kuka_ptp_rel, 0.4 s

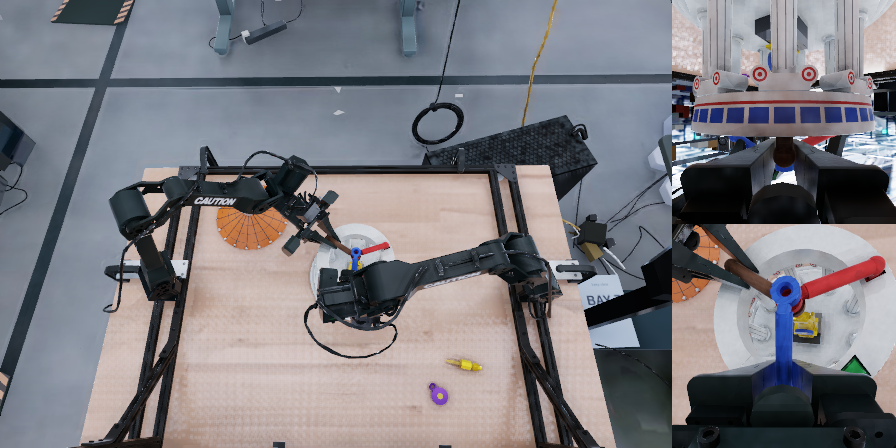R joints 12 122 112 -72 28 -76, -11 -15 166, 43 21 -88, 0 -97 -23, 13. L joints 31 104 57 6 59 39, 81 29 152, -54 -76 -36, 82 -58 1, 13. Camera -265 1 1040, 41 3 -91, 1 -100 -2

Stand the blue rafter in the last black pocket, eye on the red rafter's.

R: PTP_REL {A1 -0.05, A2 -0.07, A3 -1.50, A4 1.45, A5 -0.01, A6 -0.06}
R: GRIP(0.0)
L: GRIP(0.0)
